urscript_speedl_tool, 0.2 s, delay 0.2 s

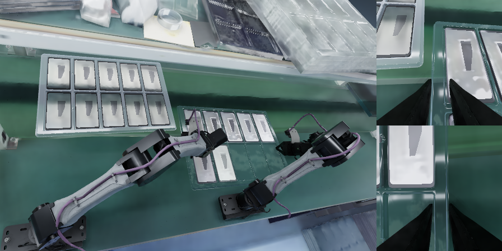R 783 809 521, -11 90 43, 98 3 18, 28. L 280 805 497, -8 71 70, 98 -8 18, 31. Camera 825, 28 79 54, 94 -33 0

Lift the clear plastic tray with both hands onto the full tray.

speedl(in_tool([-0.002, -0.001, 0.003, 0.00, 0.00, 0.00]), a=5) # right
rq_move(255) # right
speedl(in_tool([0.005, 0.000, 0.001, 0.01, 0.02, 0.00]), a=5) # left
rq_move(255) # left
